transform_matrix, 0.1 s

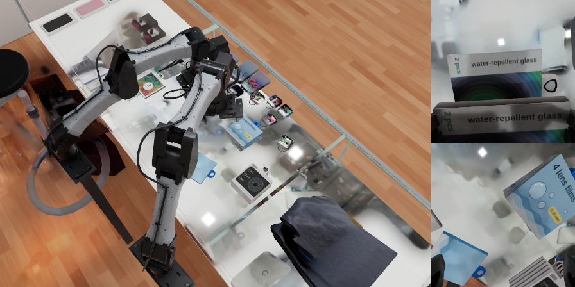R 412 -62 137, 13 -3 -99, 74 -66 12, 97. L 493 144 57, 6 17 -98, 98 -18 3, 94. Camera -52 -538 1099, 35 38 -86, 73 -68 0
right matrix: 0.660 0.740 0.134 0.412 0.748 -0.663 -0.026 -0.062 0.070 0.117 -0.991 0.137; gripper: 0.097
left matrix: 0.168 0.984 0.063 0.493 0.970 -0.176 0.168 0.144 0.176 0.033 -0.984 0.057; gripper: 0.094

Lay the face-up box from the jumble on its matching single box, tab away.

right matrix: 0.659 0.740 0.132 0.412 0.749 -0.662 -0.026 -0.062 0.068 0.115 -0.991 0.137; gripper: 0.098
left matrix: 0.170 0.984 0.062 0.494 0.969 -0.178 0.171 0.146 0.179 0.032 -0.983 0.057; gripper: 0.082
